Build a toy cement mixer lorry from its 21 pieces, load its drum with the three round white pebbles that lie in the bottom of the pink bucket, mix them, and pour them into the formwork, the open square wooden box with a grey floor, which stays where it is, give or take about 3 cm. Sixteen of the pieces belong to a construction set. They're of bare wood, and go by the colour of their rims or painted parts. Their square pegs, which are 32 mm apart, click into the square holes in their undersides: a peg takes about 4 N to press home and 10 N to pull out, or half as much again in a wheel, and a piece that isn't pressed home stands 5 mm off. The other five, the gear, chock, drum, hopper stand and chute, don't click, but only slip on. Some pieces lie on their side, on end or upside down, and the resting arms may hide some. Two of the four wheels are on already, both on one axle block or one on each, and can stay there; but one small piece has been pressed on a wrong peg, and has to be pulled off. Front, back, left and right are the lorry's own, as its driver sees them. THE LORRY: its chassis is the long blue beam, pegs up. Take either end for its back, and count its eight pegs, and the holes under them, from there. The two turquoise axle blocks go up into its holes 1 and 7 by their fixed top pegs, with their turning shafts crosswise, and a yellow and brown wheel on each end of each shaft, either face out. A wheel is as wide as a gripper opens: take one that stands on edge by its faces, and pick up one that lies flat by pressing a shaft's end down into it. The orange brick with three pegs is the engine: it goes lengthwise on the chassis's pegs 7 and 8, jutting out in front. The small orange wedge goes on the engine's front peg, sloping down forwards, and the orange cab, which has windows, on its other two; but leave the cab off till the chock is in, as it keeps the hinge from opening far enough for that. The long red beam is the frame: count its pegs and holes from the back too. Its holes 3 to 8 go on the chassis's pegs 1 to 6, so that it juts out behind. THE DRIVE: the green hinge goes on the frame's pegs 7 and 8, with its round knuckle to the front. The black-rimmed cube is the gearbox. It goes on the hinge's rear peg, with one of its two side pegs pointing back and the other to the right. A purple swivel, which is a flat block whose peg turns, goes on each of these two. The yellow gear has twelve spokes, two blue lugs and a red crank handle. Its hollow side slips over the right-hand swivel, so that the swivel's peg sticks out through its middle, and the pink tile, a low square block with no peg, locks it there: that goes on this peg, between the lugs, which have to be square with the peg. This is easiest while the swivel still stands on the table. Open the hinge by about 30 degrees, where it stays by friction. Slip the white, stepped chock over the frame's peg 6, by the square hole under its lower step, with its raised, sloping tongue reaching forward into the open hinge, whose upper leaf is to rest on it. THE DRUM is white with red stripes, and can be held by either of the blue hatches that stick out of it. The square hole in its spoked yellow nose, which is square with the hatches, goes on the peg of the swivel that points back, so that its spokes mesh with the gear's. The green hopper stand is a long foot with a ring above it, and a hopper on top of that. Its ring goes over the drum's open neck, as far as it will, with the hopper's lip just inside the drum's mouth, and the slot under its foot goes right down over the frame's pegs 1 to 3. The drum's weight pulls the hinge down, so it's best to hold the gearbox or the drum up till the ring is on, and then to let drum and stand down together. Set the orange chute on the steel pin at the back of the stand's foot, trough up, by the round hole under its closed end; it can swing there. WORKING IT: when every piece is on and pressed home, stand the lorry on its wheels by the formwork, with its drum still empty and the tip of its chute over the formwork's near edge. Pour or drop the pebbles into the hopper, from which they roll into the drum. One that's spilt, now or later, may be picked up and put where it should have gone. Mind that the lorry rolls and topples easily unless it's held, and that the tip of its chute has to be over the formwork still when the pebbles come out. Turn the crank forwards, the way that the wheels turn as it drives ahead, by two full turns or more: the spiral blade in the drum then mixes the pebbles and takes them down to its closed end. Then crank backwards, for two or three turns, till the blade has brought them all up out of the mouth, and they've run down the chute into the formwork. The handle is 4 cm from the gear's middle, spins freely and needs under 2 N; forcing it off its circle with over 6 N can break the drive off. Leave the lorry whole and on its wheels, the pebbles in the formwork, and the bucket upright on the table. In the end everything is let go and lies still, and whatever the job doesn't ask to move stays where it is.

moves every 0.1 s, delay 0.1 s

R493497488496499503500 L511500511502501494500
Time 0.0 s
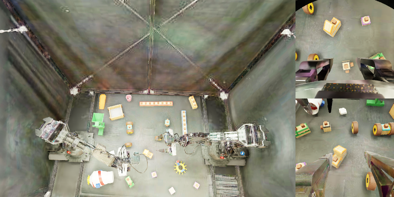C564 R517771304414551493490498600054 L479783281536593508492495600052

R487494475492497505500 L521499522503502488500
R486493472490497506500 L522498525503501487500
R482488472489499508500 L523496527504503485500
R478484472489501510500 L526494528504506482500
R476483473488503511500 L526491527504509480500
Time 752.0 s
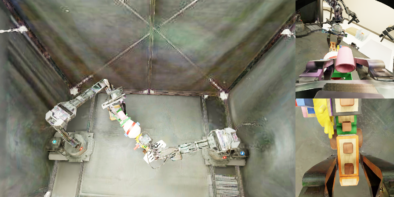C564 R511785298480595524572498570031 L468745339549532419578525557037

L498499505487499491490
L497499506486500490490
L497499506485500489490
L498500505490499493490
L498501504494499497490
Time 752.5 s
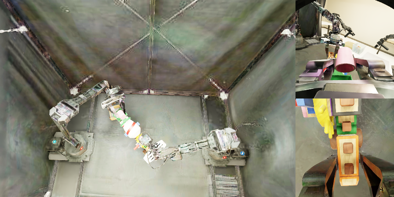C564 R511785298480595524572498570031 L467743341552510415582524552037

L499501504497499498490
L499502503
L499502503
L499502504
L499501503
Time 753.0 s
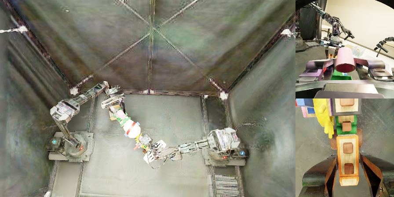C564 R511785298480595524572498570031 L467744341552507415582524552037

hold
hold
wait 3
L501500498507501506490
L503500496514501511490
L503496496519501513490
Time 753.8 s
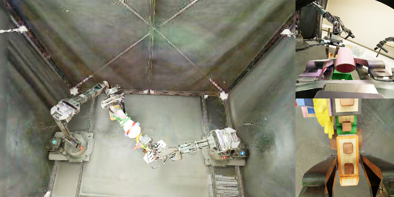C564 R511785298480595524572498570031 L467745342552514416580527554037

L504493494521501513490
L502493494521501513490
L501494493521500513490
L493494491520499513490
L486494487520497512490
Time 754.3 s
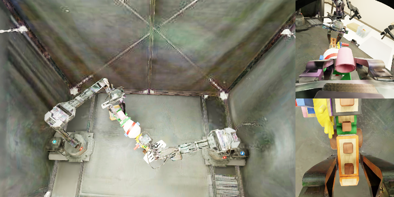C564 R511785298480595524572498570031 L466745339545547424574529561037

L479496484521496512490
L475499483521495512490
L474504482520496512490
L474507482520496511490
L475512482520498511490
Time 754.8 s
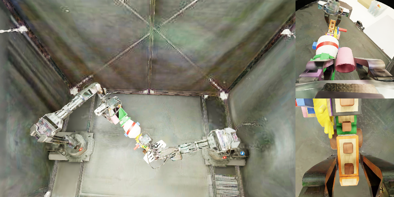C564 R511785298480595524572498570031 L457745333539572442565523572037

L476515482520499512490
L478519484520501512490
L480521485520502511490
L482524487520504511490
L484526489520506511490
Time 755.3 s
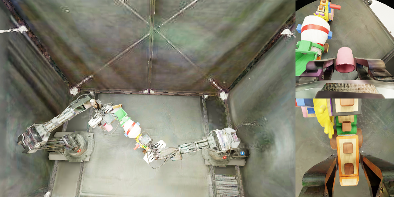C564 R511785298480595524572498570031 L445753324522592468563512577037

L488528491519509511490
L491529492519511510490
L494530494519512509490
L496530495518512509490
L498530497517513509490
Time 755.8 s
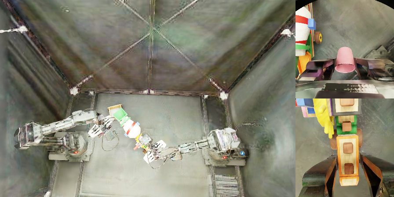C564 R511785298480595524572498570031 L441765320505599490572504569037

L500530498517514509490
L503531499517514509490
L504530500517514508490
L506529501517515507490
L507529501517515507490
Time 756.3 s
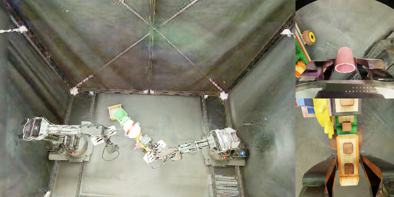C564 R511785298480595524572498570031 L440780318490598516586500551037

L500524499516515507490
L492519496515514506490
L479510494511510504490
L469503494509508502490
L468498495507506501490
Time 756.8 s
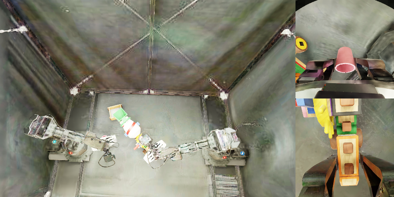C564 R511785298480595524572498570031 L435787316486593534593501537037

L478499498507506501490
L487503502508505501490
L509507505507505500490
L528511506505505500490
L538513507505504500490
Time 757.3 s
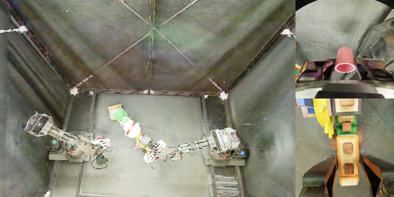C564 R511785298480595524572498570031 L428788315486589544596501530037

L539514507504503499490
L534515507503504499490
L529514506502504499490
L524512505502503499490
L518507503
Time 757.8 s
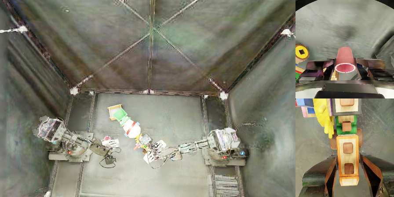C564 R511785298480595524572498570031 L440796318486587548597502526037

L513507502
L510508502
L509508502
L507508502
L506508503
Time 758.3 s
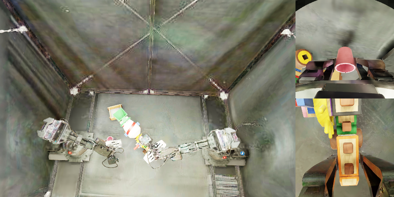C564 R511785298480595524572498570031 L443799319487587548597502524037

L505508503
L504508502
L503506502
L502503502
L502502502
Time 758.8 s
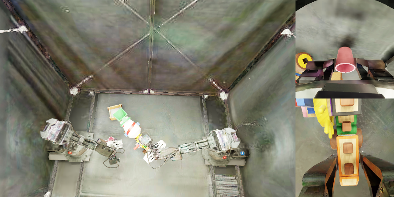C564 R511785298480595524572498570031 L444802319487587548597501524037

L502501502
L502501502
L502500502
L501500502
hold
hold
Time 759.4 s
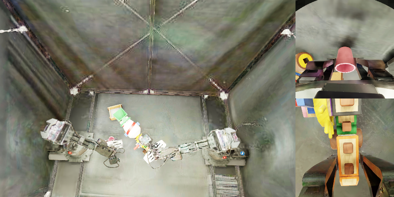C564 R511785298480595524572498570031 L444802319488587549597500524037

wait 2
L500502500
L500504500
L501505500
L500505499
L500505499
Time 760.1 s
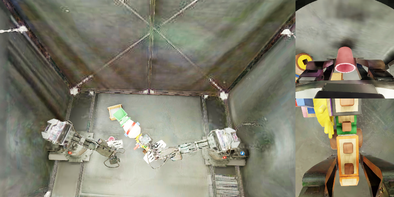C564 R511785298480595524572498570031 L444804319488587549597500524037

L500505499500501501490
L501505499
L500505499
L500503499
hold
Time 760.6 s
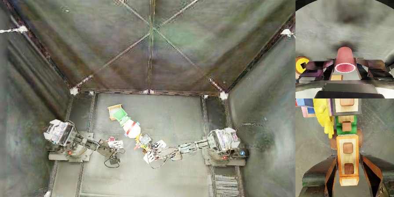C564 R511785298480595524572498570031 L444806319487586549597501524037

L500500500
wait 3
L500500500500500500515
L501500500500500500516
L500500500500500500514
hold
hold
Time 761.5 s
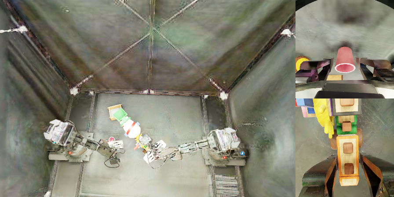C564 R511785298480595524572498570031 L444806319487586549597501524051

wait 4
L502490494
L504481489
L507474484
L509472482
L513471485501507498500
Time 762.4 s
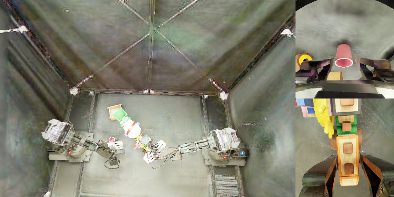C564 R511785298480595524572498570031 L445799316485586549597502525051

L518470487502511498500
L523468488504516497494
L527466488505518496494
L528464488506520496491
L528462488507520496494
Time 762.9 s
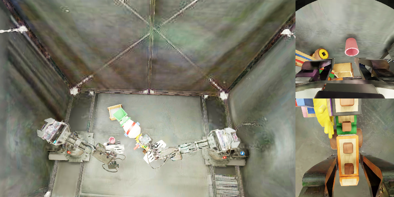C564 R511785298480595524572498570031 L452789313496583556600500506045

L527459486508520495495
L526458485508520495500
L525459485508520495500
L525461484509519494500
L526469484509519494500
